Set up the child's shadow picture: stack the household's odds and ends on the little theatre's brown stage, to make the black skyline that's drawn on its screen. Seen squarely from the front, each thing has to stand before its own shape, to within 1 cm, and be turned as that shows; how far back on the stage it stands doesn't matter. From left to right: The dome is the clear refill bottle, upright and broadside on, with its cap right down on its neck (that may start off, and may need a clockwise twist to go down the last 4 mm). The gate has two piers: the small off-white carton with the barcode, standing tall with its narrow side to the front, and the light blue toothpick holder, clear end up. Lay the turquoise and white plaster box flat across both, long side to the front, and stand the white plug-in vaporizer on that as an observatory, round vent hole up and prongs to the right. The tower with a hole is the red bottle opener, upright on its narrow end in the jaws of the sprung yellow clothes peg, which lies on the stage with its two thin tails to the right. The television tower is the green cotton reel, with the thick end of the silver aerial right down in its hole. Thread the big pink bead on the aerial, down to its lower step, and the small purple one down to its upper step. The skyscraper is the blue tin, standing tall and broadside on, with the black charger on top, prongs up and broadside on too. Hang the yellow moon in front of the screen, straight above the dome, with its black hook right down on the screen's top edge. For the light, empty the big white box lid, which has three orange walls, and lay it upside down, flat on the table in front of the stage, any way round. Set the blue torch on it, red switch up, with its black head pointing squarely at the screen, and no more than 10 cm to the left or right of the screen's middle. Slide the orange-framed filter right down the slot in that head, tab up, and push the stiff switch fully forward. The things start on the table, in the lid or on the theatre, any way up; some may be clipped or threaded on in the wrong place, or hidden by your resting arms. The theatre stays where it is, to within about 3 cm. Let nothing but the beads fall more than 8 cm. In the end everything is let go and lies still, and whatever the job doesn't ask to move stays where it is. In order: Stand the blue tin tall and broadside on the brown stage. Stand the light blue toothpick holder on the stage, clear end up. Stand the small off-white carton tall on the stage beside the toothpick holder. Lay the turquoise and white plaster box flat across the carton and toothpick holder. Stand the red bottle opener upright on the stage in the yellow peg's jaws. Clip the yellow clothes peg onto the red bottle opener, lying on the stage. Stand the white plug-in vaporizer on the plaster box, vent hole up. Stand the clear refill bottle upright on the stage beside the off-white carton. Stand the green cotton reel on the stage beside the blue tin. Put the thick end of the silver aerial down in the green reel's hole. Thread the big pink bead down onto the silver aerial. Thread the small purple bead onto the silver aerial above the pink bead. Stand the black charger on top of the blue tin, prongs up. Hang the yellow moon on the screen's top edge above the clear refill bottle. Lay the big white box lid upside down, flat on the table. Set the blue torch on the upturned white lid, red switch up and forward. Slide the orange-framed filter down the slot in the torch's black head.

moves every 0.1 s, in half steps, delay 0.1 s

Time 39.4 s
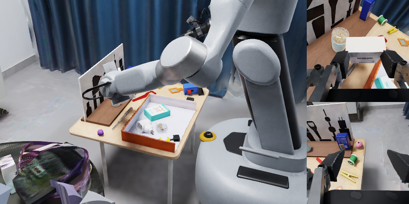C531 R519641621413546520527509596073e633538638 L465663541504551586595471512048e518579422

L457510502493530520500
L455514503491530521500
L455518501488528519500
L457518500488526517500
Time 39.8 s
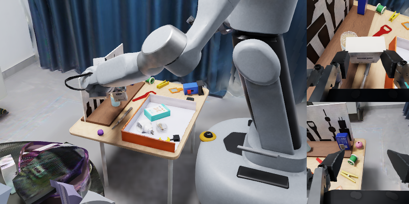C531 R519641621413546520527509596073e633538638 L458665542516558580599486491048e507576433

L461520500489524515500
L468518498491518513500
L478520495492512508500
L486520495493510506500
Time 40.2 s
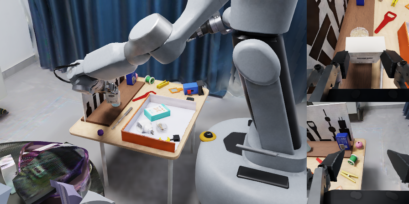C531 R519641621413546520527509596073e633538638 L451668543522565573597496475048e500573444

L491516498495510505500
L491514498495508505500
L491514498495508505500
L492514500497508505500
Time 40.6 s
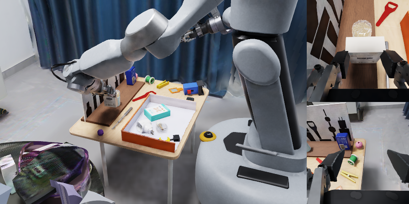C531 R519641621413546520527509596073e633538638 L449672543524568569595499469048e498572450

L492512500497506505500
L495510497
L498504499
hold
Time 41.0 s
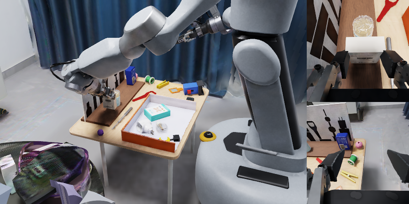C531 R519641621413546520527509596073e633538638 L448674543525570567594500465048e497572454

hold
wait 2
L502508500
L502514500498502500500
L501518498
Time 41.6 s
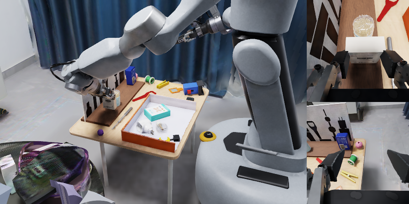C531 R519641621413546520527509596073e633538638 L448674543525570567594501465048e497572455

L500512498
L499514496
L499514496
L500512498
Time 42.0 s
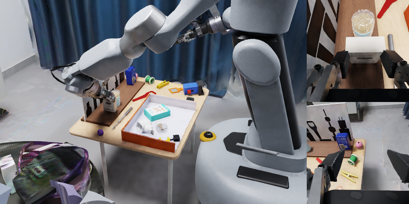C531 R519641621413546520527509596073e633538638 L448677543525570567593501464048e497572459

L497508497
L500506498
hold
L500502500500500500526
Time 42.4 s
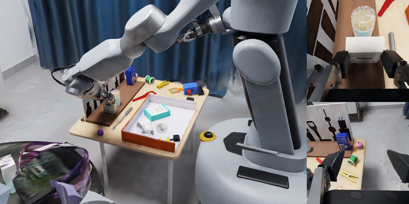C531 R519641621413546520527509596073e633538638 L448679543525570566594500465048e497573461

L500502500500500500526
L502500500500500500519
L501500498500500500505
hold
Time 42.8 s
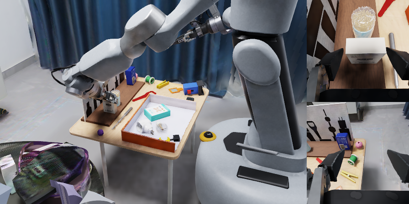C531 R519641621413546520527509596073e633538638 L448678543525570567593501464073e497573461

L501504498
hold
hold
hold
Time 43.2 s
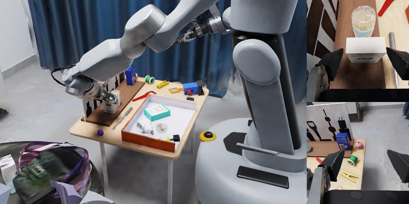C531 R519641621413546520527509596073e633538638 L448679543525570567593501465073e497572460

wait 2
L497486486
L491470471
L504452458499506502500
L524442457499514502500
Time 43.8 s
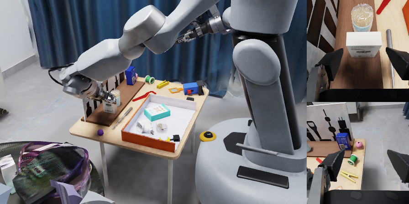C531 R519641621413546520527509596073e633538638 L447675537525571566593500464073e496571454

L557462482497524505518
L573488504496526507518
L586500514495528505513
L578502507495528505500
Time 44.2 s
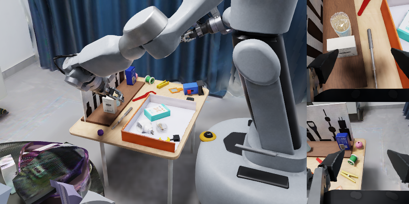C531 R519641621413546520527509596073e633538638 L458670533531575559587502451089e497569441

L574502508493528506500
L564504507495524503500
L562504507495526503500
L565508504493528506500
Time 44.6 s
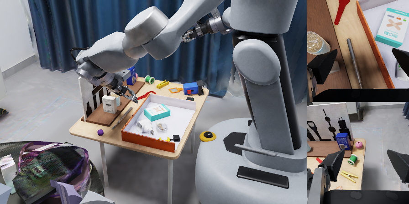C531 R519641621413546520527509596073e633538638 L472672533539579548576502435091e497568439

L559504512495524505500
L559506512495522505500
L562512507493524506500e506512509
L565512511495526505500e507514513
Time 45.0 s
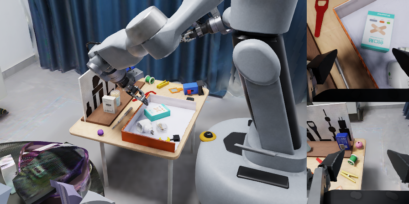C531 R519641621413546520527509596073e633538638 L484674534543583536563502422091e497569440

L553512514497518503500
L537516509497512503500
L532518504499510502500
L528514503498508500500
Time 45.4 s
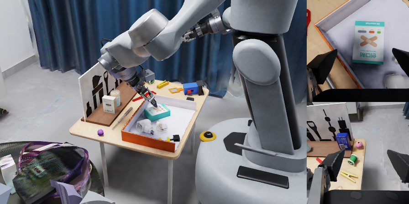C531 R519641621413546520527509596073e633538638 L493677536544585529553501415091e498571443

L519510503498506500500
L514508505498506500500
L513508501
L513508501499504502500
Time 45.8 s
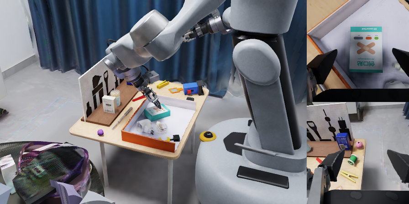C531 R519641621413546520527509596073e633538638 L497679537545585526549500413091e498572445

L513508501
L516506504500504500500
L509504502
L504502499
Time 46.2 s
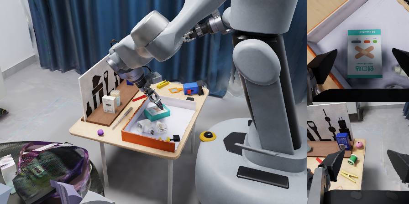C531 R519641621413546520527509596073e633538638 L500681537545586524547500411091e499573446

hold
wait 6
L507516504
L512528507
L516530506
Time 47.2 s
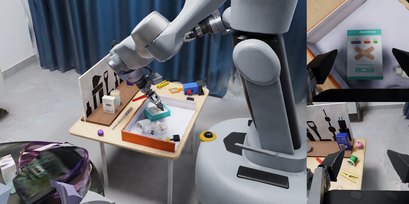C531 R519641621413546520527509596073e633538638 L500683537545586524546500411091e499573447

L507520502
L505516503
L506514507
L508514506
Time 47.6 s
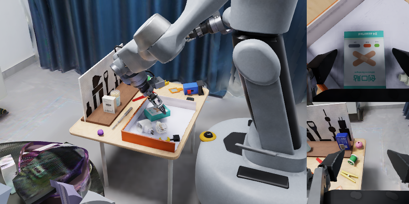C531 R519641621413546520527509596073e633538638 L502687538545586524546500411091e501575449

L505512505
L505512503
L505512505
L505510503
